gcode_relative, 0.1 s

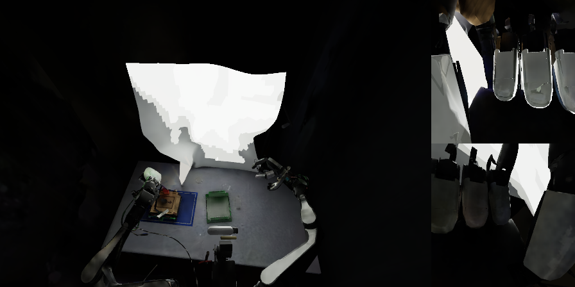R 529 -229 269, -21 91 35, -98 -22 1, 40, tips 43 105 70, 46 39 77, 26 76 6, 41 75 -7, 54 72 -21. L 457 373 246, -1 -1 -100, 100 -7 -1, 18, tips 43 -93 68, 44 -48 68, 25 -71 7, 30 -78 -18, 50 -69 -22. Camera -42 23 1209, 64 -3 -77, -3 -100 1

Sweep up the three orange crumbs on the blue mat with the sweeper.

T1 G91 G1 X0.0 Y0.0 Z0.0 A0.0 B0.0 C0.0 S45.0
T2 G91 G1 X-0.9 Y-6.2 Z-0.1 A0.0 B0.0 C0.0 S0.0
